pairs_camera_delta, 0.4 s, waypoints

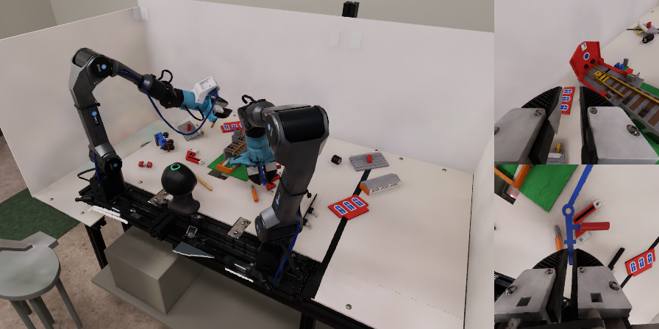R 48 44 1027, 13 67 73, 98 -19 1, 10. L -76 -206 1266, 75 5 66, 39 77 -50, 29. Camera 840, 0 -82 -57

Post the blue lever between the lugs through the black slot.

R: position x=-8 y=-33 z=+7 rotation rx=+4.2 ry=-14.4 rz=-16.3 grip=-10 | L: position x=-15 y=-14 z=-22 rotation rx=-15.2 ry=-6.4 rz=-12.7 grip=-1
